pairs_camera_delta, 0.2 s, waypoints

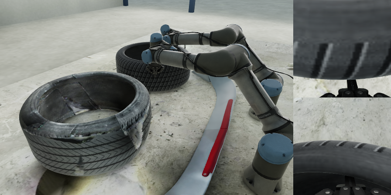R 235 -440 1870, 33 27 91, 83 39 -41, 0. L 59 -158 1480, 1 65 76, 100 1 -3, 0. Camera 788, 0 -86 -51

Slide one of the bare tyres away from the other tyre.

R: position x=+3 y=-13 z=+4 rotation rx=+1.1 ry=+0.1 rz=+0.4 | L: position x=+8 y=-4 z=+6 rotation rx=+0.4 ry=+0.3 rz=+0.2 grip=-1
